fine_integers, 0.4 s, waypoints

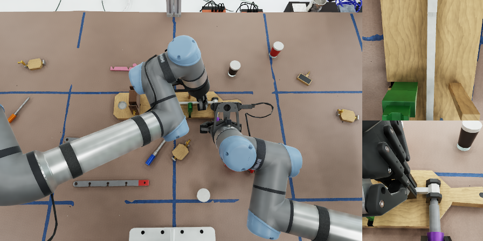R 457 -155 35, 55 -2 -83, 0 -100 2, 22. L 537 -115 36, 0 -27 -96, 100 1 0, 8. Camera 173 -11 813, 35 -2 -94, -2 -100 2
45659,-15466,3543,29879,80,9040,2204,53733,-11480,3581,20643,20829,-2913,760

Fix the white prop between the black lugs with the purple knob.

46609,-15470,3541,29880,75,9045,4,53754,-11471,3579,20639,20824,-2916,0
